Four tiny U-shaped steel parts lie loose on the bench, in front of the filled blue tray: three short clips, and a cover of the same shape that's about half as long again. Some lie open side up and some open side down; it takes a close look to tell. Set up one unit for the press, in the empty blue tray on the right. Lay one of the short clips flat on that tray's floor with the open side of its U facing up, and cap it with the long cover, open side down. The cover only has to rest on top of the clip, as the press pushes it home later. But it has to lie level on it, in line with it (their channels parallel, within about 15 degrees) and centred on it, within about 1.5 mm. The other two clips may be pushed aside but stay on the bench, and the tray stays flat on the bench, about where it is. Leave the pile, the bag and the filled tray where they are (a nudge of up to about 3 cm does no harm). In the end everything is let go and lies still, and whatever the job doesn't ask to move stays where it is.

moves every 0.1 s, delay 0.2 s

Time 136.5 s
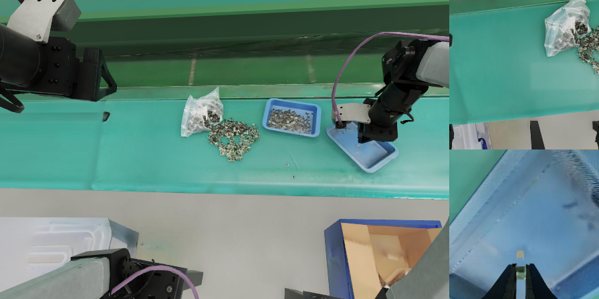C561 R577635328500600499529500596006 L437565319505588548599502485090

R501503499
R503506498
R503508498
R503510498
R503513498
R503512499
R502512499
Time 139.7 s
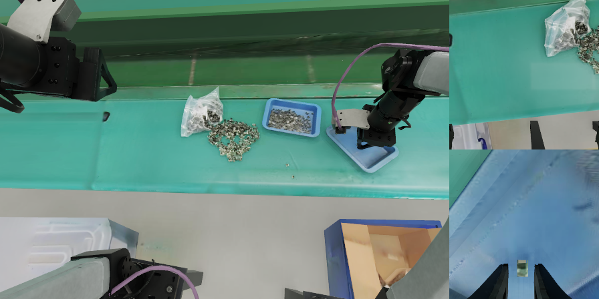C561 R578639327500600499529501596022 L437565319505588548599502485090

R483459509501500500512
R475455510
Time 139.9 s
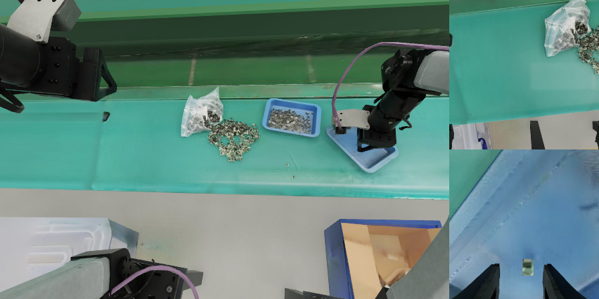C561 R578636327499600498529503596040 L437565319505588548599502485090

R476463507
R484472503
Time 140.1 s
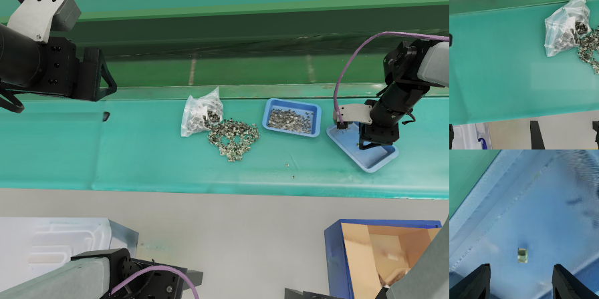C561 R576633329499600498529502596040 L437565319505588548599502485090

R494480500
R498484500502502499500
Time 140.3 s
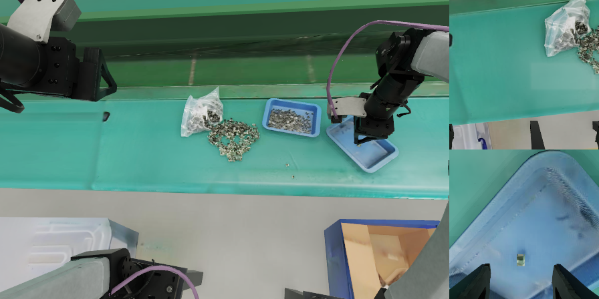C561 R572630330499600498527503596040 L437565319505588548599502485090

R498484502503502499500
R499484503503502499500
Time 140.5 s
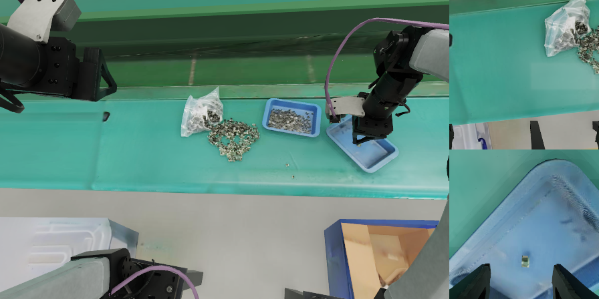C561 R572630329499600496528504596040 L437565319505588548599502485090

R499485503503502499500
R500490503
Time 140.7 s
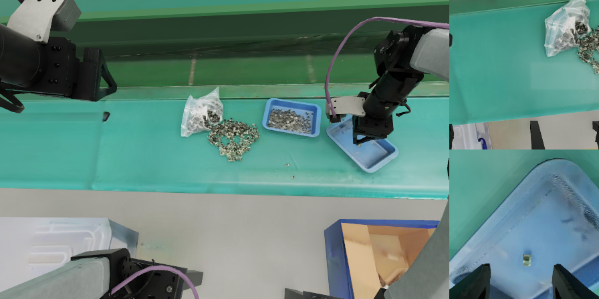C561 R572629329499600497529503596040 L437565319505588548599502485090

R499495502
hold
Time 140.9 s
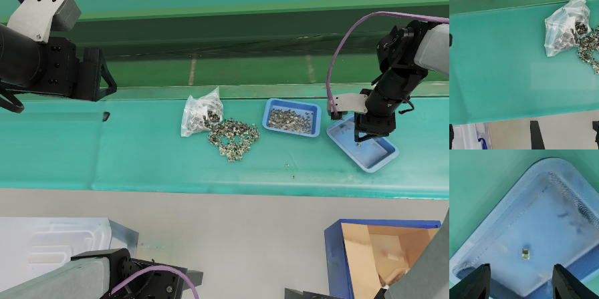C561 R572626329499600499530501595040 L437565319505588548599502485090

hold
hold
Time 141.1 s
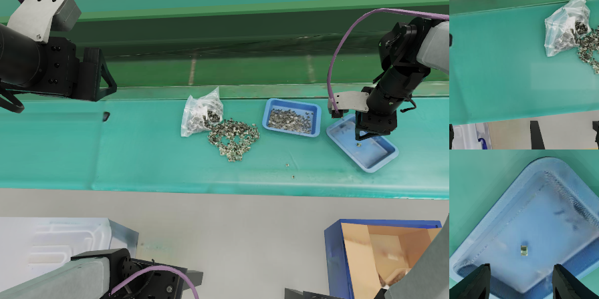C561 R572626329499600499530501595040 L437565319505588548599502485090

hold
hold
hold
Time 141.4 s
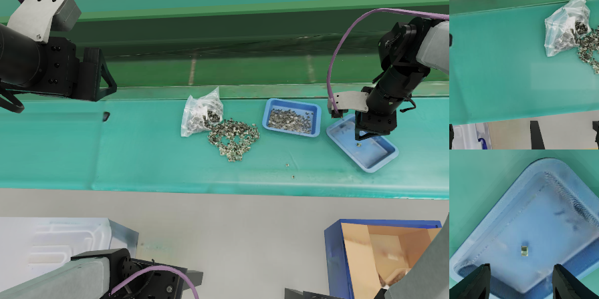C561 R572626329500600499530501595040 L437565319505588548599502485090

hold
hold
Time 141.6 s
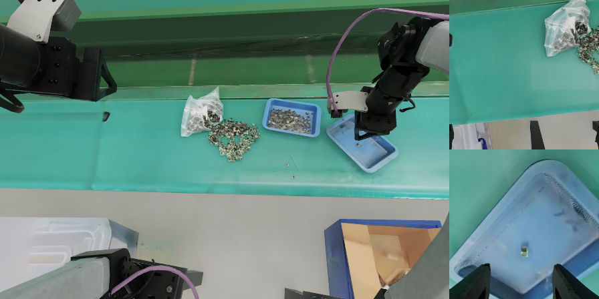C561 R572626329500600499530501595040 L437565319505588548599502485090

hold
hold
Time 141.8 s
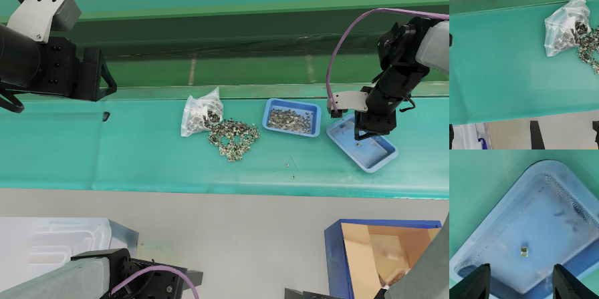C561 R572626329500600499530501595040 L437565319505588548599502485090

hold
hold
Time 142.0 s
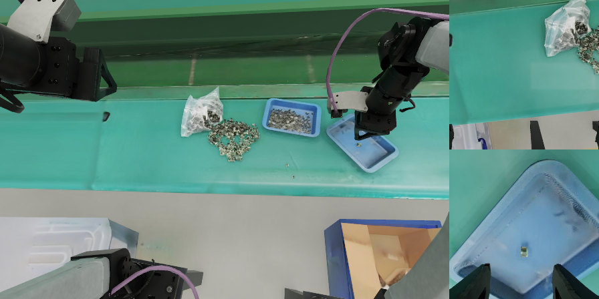C561 R572626329500600499530501595040 L437565319505588548599502485090

hold
hold
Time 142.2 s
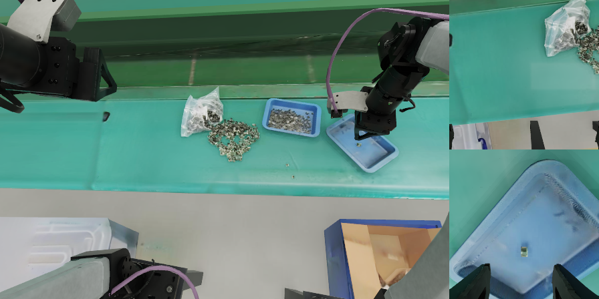C561 R572626329500600499530501595040 L437565319505588548599502485090

hold
hold
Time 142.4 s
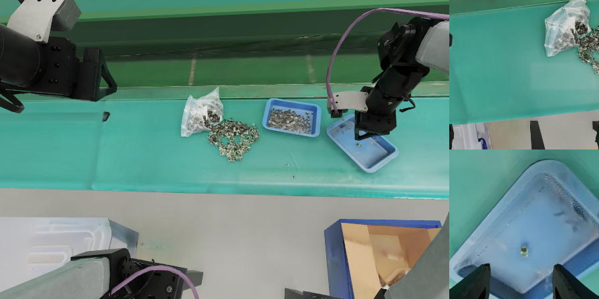C561 R572626329500600499530501595040 L437565319505588548599502485090

hold
hold
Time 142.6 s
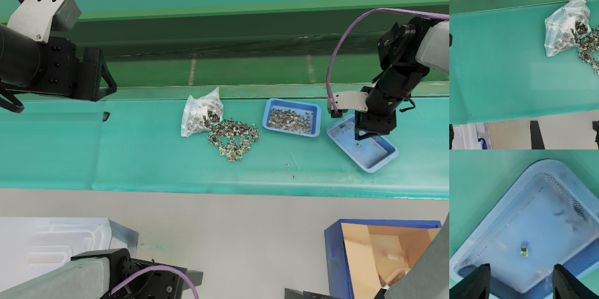C561 R572626329500600499530501595040 L437565319505588548599502485090

done
